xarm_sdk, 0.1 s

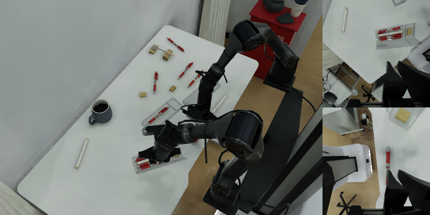R 197 20 52, -12 23 -97, 98 -11 -15, 23. L 244 326 207, 23 1 -97, -73 -66 -18, 23. Camera -26 742 1232, 30 -50 -82, -86 -51 0
right.set_servo_cartesian([197.3, 19.7, 51.9, -171.3, -12.4, 81.9])
right.set_gripper_position(198)
left.set_servo_cartesian([244.0, 325.5, 207.2, -169.8, -8.2, -49.6])
left.set_gripper_position(198)

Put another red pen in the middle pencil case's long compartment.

right.set_servo_cartesian([192.6, 18.3, 49.7, -170.7, -11.9, 82.1])
right.set_gripper_position(203)
left.set_servo_cartesian([238.9, 333.7, 215.0, -168.3, -8.4, -48.3])
left.set_gripper_position(203)
